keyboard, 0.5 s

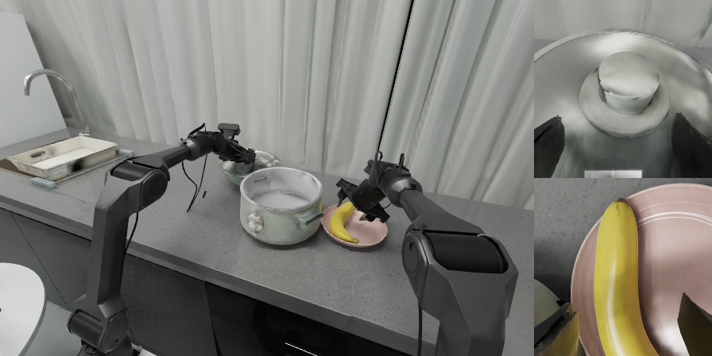R 243 434 594, -7 82 56, 72 43 -54, 64. L -86 386 834, 33 57 75, 92 0 -40, 75. Camera 517, 0 49 87, 100 0 0

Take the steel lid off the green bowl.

R> f1 s1 x1 L> r3 w1 i1 x1
